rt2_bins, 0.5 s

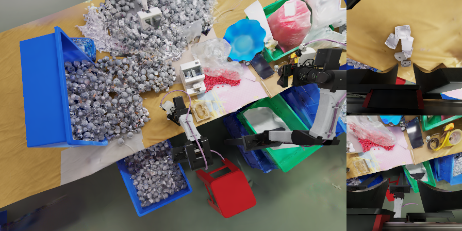R 274 -271 324, 47 0 -88, 0 -100 0, 87. L 216 258 21, 16 18 -97, 72 -69 -1, 46. Camera 67 323 1117, 16 -2 -99, -16 -99 0

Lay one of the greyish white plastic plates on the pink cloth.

0 128 128 128 128 128 128 0 128 128 126 129 128 128 126
